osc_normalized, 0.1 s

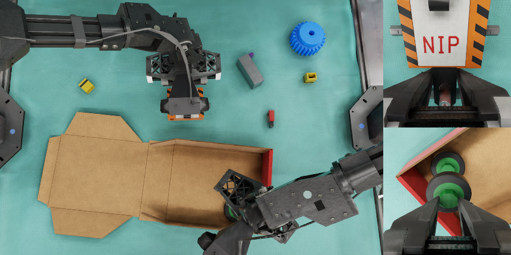R -164 -115 97, 1 -1 -100, 64 77 0, 21. L 107 9 54, -5 -3 -100, -3 100 -3, 28. Camera -160 13 786, 22 -2 -98, -1 -100 2

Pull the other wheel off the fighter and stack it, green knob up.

[-0.001, 0.007, 0.008, 0.004, 0.002, 0.002, 1.00, 0.005, -0.004, -0.018, 0.002, 0.003, -0.004, 1.00]
